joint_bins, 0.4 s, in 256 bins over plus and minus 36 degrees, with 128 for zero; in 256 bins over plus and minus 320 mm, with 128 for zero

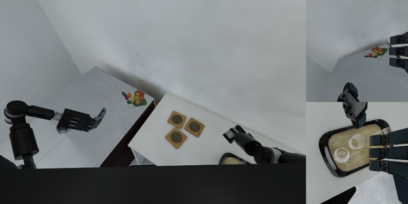R joints 111 -66 -60 -15 128 -103 -40, 183 -682 232, 17 11 -98, 98 -6 16, 36, tips -110 -65 131, -106 -108 131, -82 -128 132, -57 -143 123. L joints -77 -64 -146 98 -70 -119 -12, 476 430 432, 90 31 -31, 30 -95 -9, 114, tips -112 41 144, -161 174 130, -136 197 129, -110 216 121. Torso joints 346. Base. Camera 43 -2 1138, 59 -1 -81, -2 -100 0

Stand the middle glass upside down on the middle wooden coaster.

156 142 122 204 128 157 165 255 128 136 132 108 104 128 108 103 128 109 102 128 128 128 128 128 128 128 128 255 128 128 128 128 128 128 128 128 128 128 128 128 128 128 128 128
